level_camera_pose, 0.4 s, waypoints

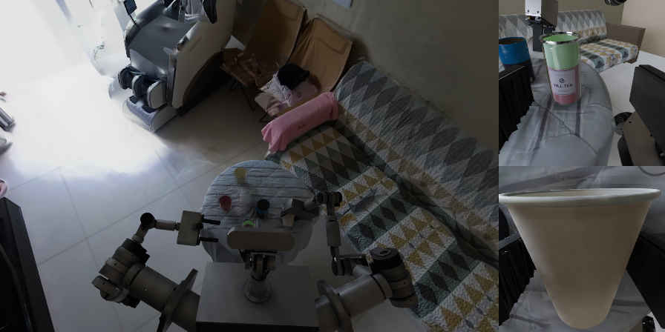R 222 1289 579, -32 94 15, 93 34 -14, 65. L -130 1204 462, 98 19 -5, -5 0 -100, 72. Camera 1333, 1 83 56, 100 -2 0
R556822395468594515593534486065 L467801365598519495495500400072

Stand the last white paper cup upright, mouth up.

R556812401459578547591540511062 L468801366598518495495500400072
